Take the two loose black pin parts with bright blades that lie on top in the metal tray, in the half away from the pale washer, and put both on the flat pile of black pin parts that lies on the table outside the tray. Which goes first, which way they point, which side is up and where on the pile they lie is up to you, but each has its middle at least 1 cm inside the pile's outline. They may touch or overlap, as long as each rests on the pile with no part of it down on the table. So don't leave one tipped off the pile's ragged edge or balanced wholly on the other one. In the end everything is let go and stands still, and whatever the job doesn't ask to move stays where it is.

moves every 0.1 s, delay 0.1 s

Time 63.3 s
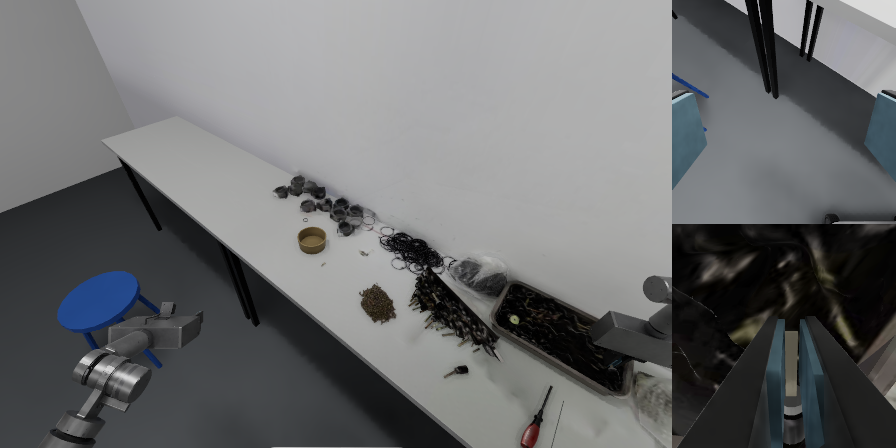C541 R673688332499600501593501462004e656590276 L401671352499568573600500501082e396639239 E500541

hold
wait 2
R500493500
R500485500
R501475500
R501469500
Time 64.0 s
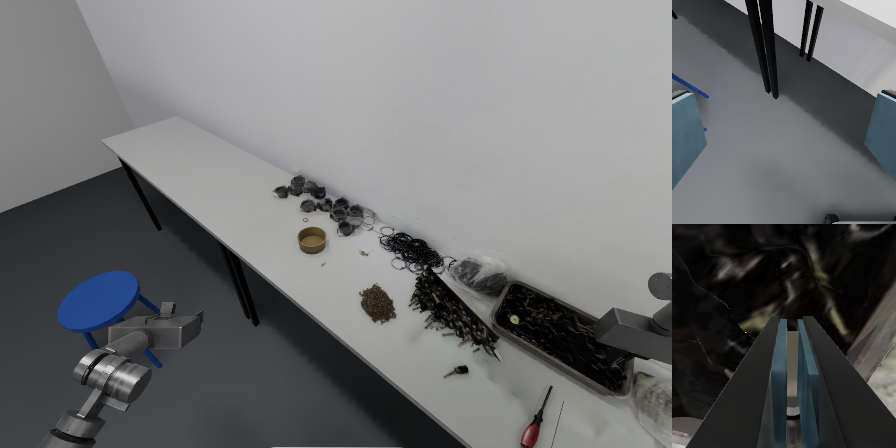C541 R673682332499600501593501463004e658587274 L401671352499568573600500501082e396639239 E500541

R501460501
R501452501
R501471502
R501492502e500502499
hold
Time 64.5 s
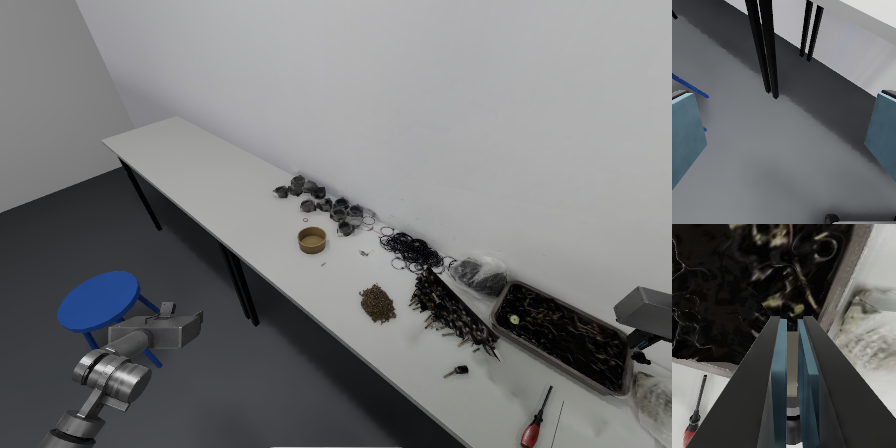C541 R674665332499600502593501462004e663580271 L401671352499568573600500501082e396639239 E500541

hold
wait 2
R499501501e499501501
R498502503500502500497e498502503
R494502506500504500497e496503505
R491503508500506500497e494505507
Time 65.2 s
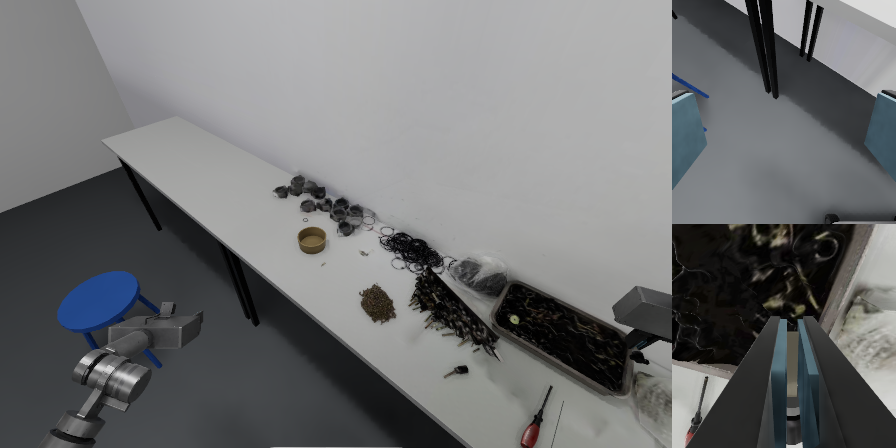C541 R673666333500600502591501459004e662582272 L401671352499568573600500501082e396639239 E500541

R488504511500508500497e493506509
R485505514500510499497e491507512
R482505516501511499497e489508513
R478506517501512500497e488509513
R476507517500514500497e485510516
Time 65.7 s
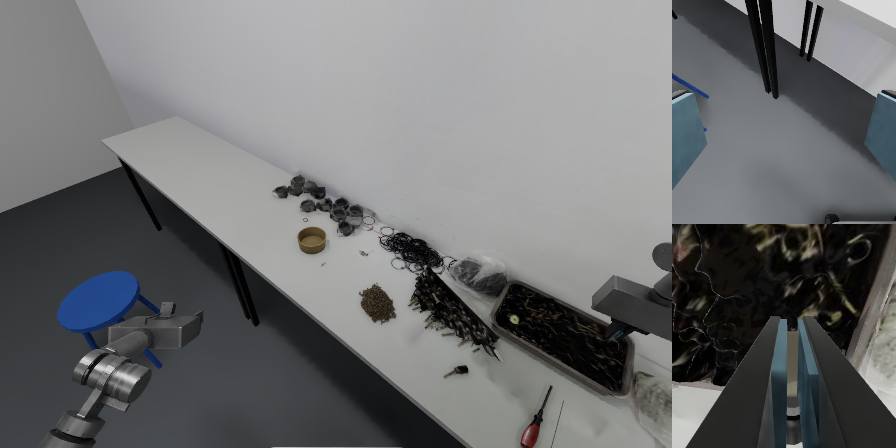C541 R666668340501600503583501444004e658585277 L401671352499568573600500501082e396639239 E500541

R474507519500515500497e483510517
R471507519501516500497e482511516
R469507519501517500497e481512515
R467508518501518501497e479511516
R464508518501519501497e478511516
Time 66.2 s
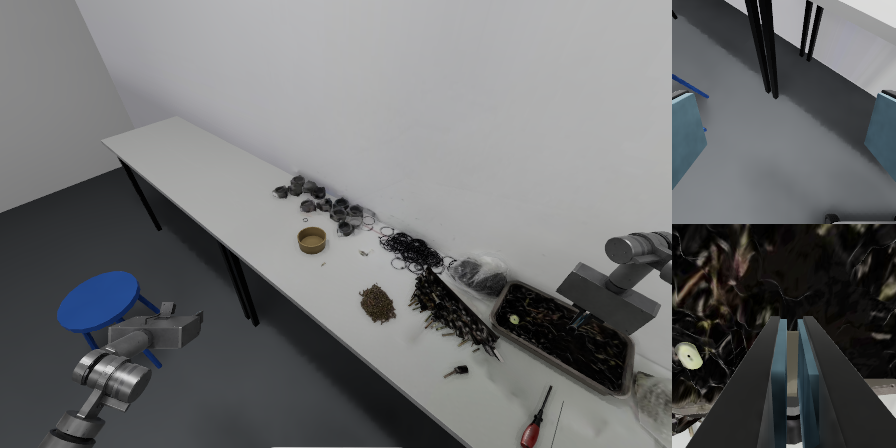C541 R649672350501600504558502418004e647590286 L401671352499568573600500501082e396639239 E500541

R463508516500519501497e476511516
R462508515500518501497e475511515
R462508514501519500497e474511514
R461507513500519501497e474510512
R460507511500518501497e473509512
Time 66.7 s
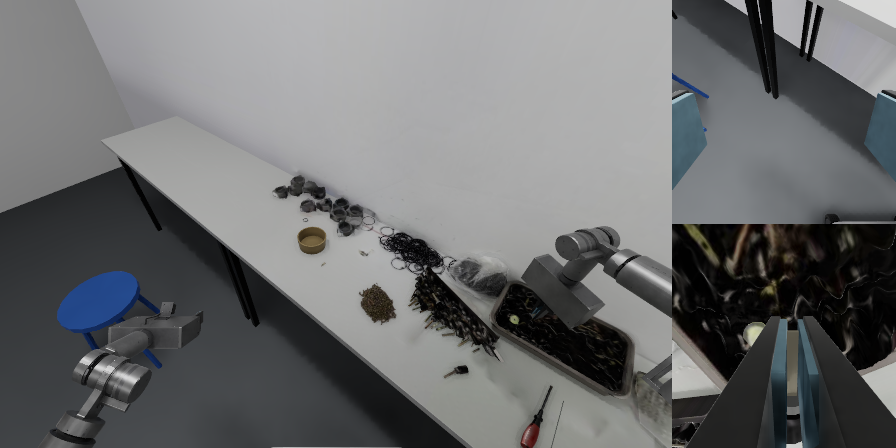C541 R630676358501600503524503403004e634596293 L401671352499568573600500501082e396639239 E500541

R460506509500518501497e474509510
R461507507500518501497e475509508
R463506506500517501497e475508507
R465505504500516501497e476507506
R467505503500515501497e478506505
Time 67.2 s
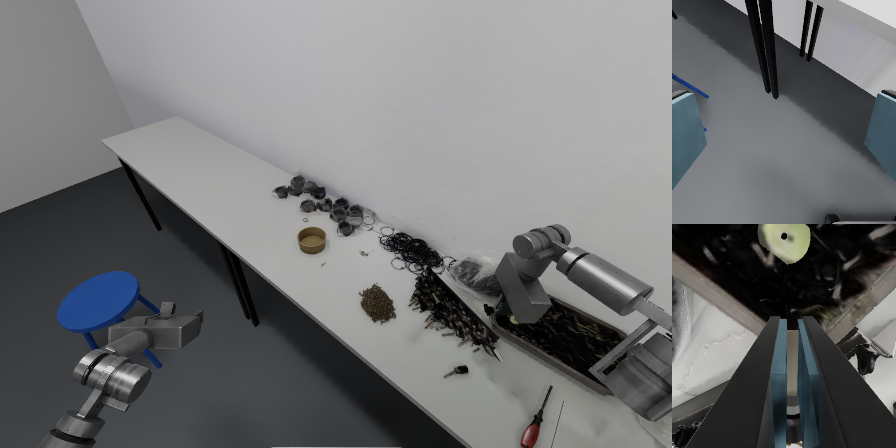C541 R611678362500600503489503401004e621600298 L401671352499568573600500501082e396639239 E500541

R469504502499514501497e479504505
R472503501499512500497e480504504
R475503500500510500497e483504503
R479503499500509501497e487504501
R484502499499507501497e489502502
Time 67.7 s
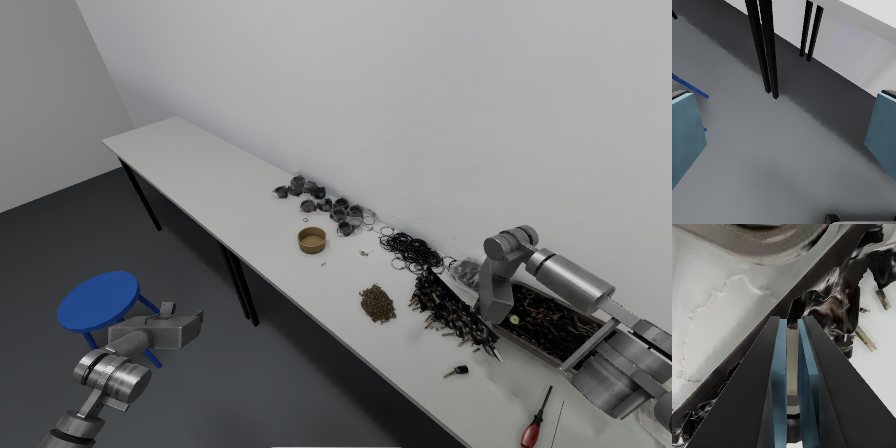C541 R598680362500600502469502405004e613602300 L401671352499568573600500501082e396639239 E500541

R488501500500505500497e491501502
R493501500500503500497e495501501
R497501500e497500501
hold
hold
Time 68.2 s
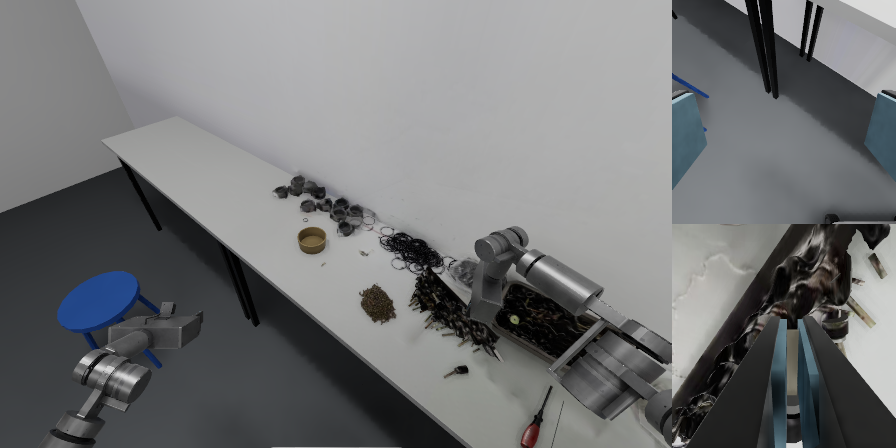C541 R594681361500600501463501407004e609603300 L401671352499568573600500501082e396639239 E500541

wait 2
R500506500
R499512500
R498514500
R499510500
R499510500
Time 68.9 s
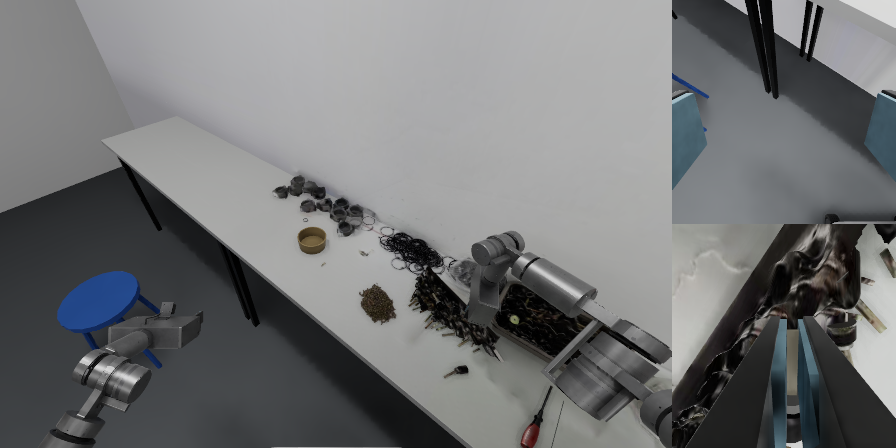C541 R594685362500600501463501407004e606603300 L401671352499568573600500501082e396639239 E500541

R499513500
R498513499
R498511499
R499510500
R500506500500500499514
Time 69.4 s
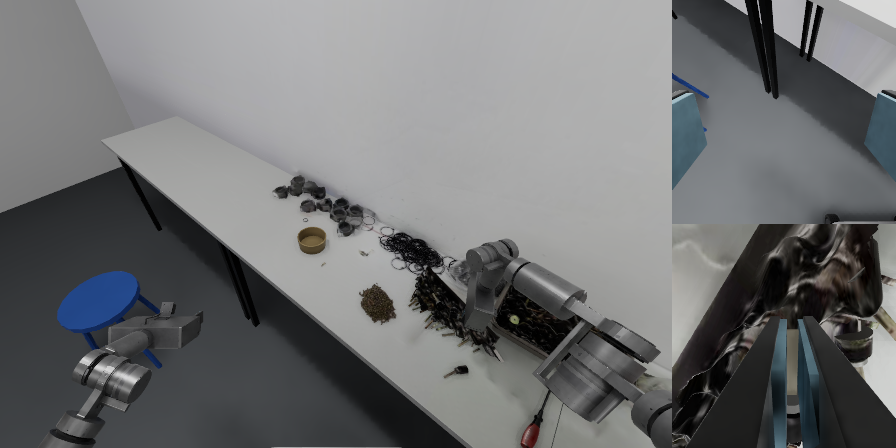C541 R593692361500600501463501407004e603603300 L401671352499568573600500501082e396639239 E500541

R500502500500500499513
R500500500500500500508
hold
hold
hold
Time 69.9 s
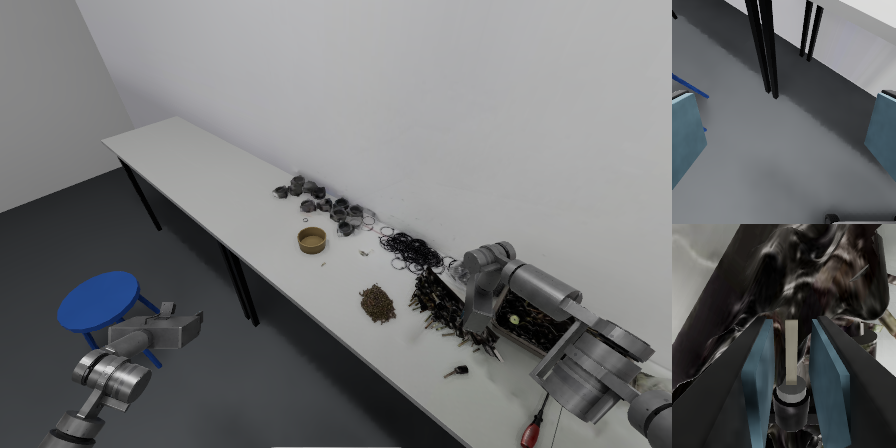C541 R593692361500600501463501407016e603603300 L401671352499568573600500501082e396639239 E500541

R500492500
R500484500
R501478501500500500515
R501474501500500500515
R500465501501500500530
R500458501501500500525
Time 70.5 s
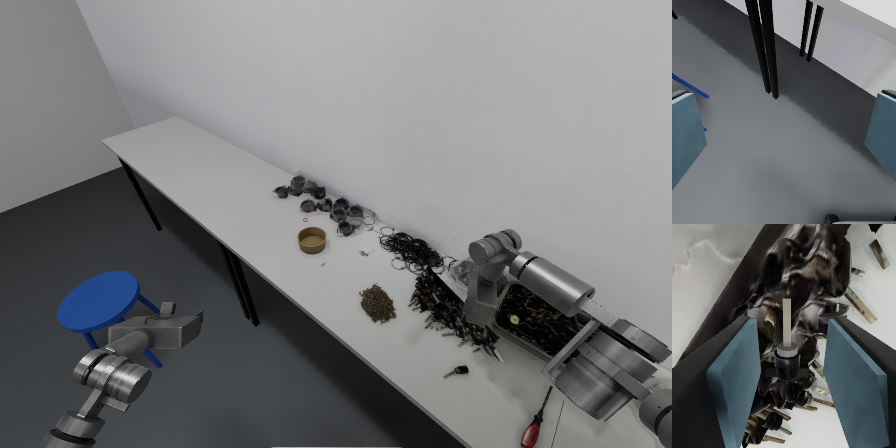C541 R592679361500600501463501407045e608602301 L401671352499568573600500501082e396639239 E500541

R501455501500500500537
R501454502500500500526
R500474502501500501512
R500493501e499502500
Re496504499
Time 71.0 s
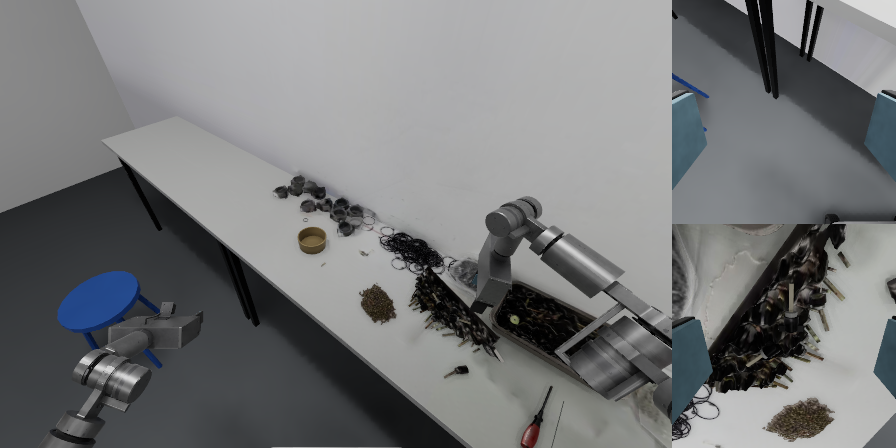C541 R593662362500600502463502407081e613598302 L401671352499568573600500501082e396639239 E500541

hold
hold
hold
hold
hold
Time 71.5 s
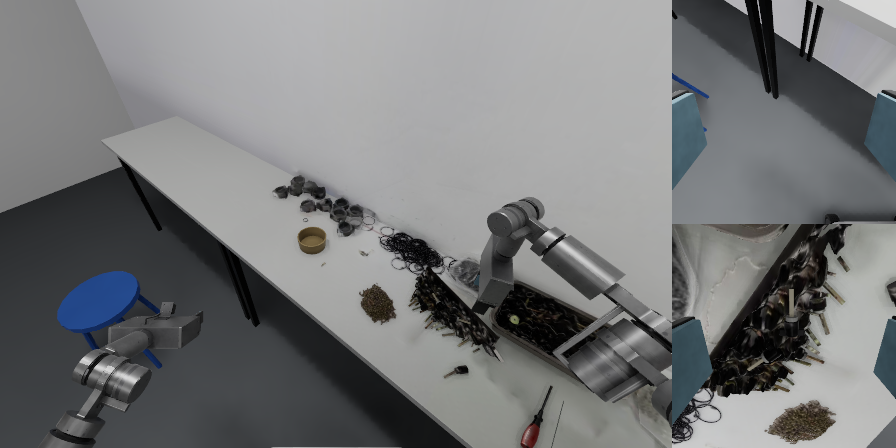C541 R593662362500600502463501407081e613598302 L401671352499568573600500501082e396639239 E500541

hold
hold
hold
hold
hold
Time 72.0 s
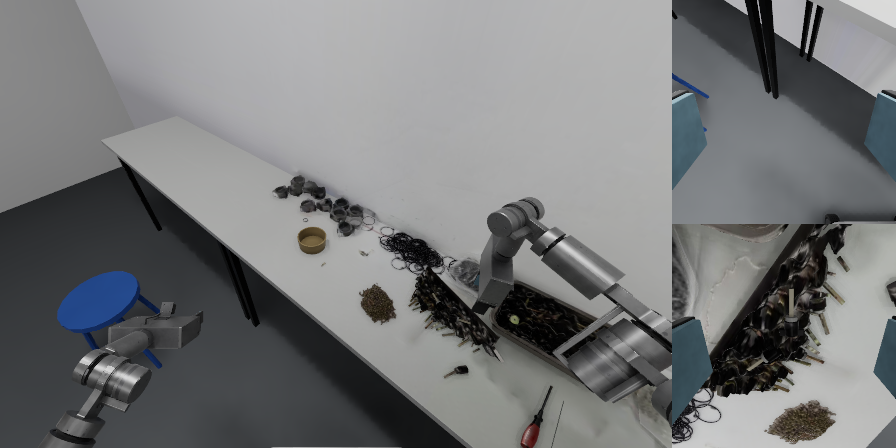C541 R593662362500600502463501407081e613598302 L401671352499568573600500501082e396639239 E500541

hold
hold
hold
hold
hold
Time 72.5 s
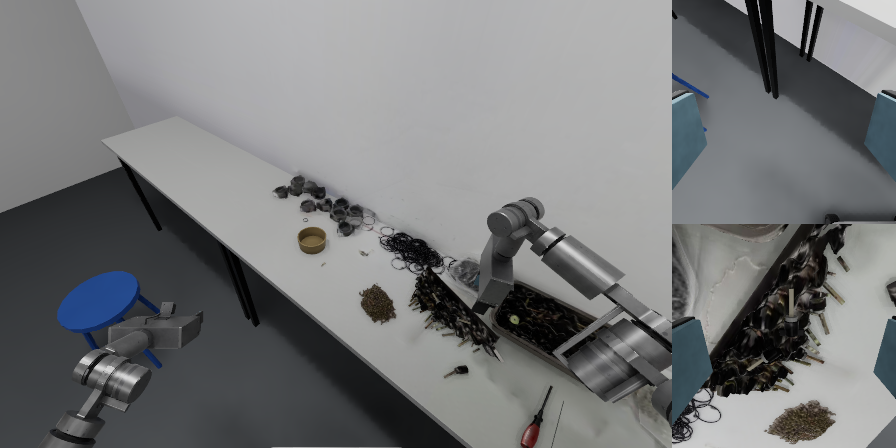C541 R593662362500600502463501407081e613598302 L401671352499568573600500501082e396639239 E500541

done
